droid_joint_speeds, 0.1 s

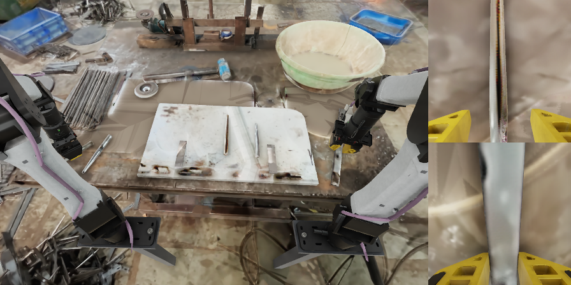R joints -17 100 57 -47 0 4, 271 -373 14, 0 0 -100, -36 -93 0, 22. L joints 38 109 71 -53 -10 -100, 243 518 24, -12 12 -98, 67 75 1, 47. Camera -124 8 607, 57 4 -82, 3 -100 -3

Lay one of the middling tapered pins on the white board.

[0.00, 0.00, 0.00, 0.00, 0.00, 0.00, 1.00, 0.00, 0.01, -0.01, 0.02, 0.00, 0.00, 0.51]
